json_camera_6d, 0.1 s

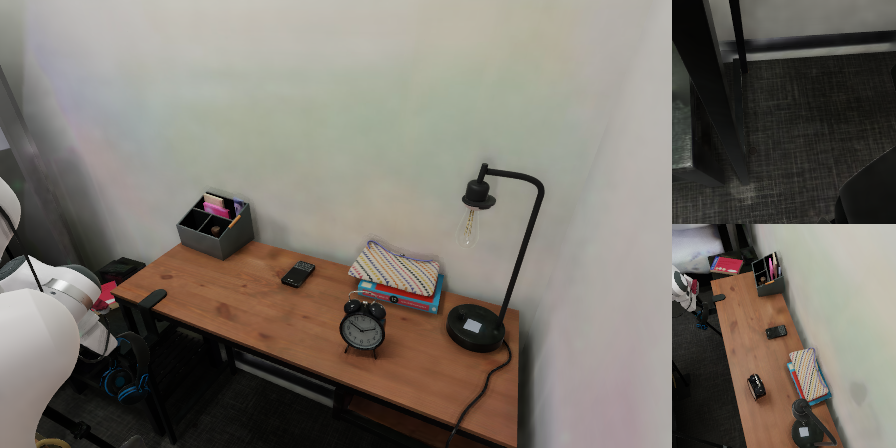R -567 326 926, 19 71 68, 86 22 -47, 7. Camera 643, -1 -86 -51
{"arm": {"position": [-0.567, 0.326, 0.926], "rotation": [0.481, -0.665, 0.571, 0.857, 0.220, -0.467], "gripper": 0.007}}

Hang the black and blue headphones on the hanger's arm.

{"arm": {"position": [-0.567, 0.339, 0.943], "rotation": [0.450, -0.738, 0.503, 0.863, 0.214, -0.458], "gripper": 0.000}}
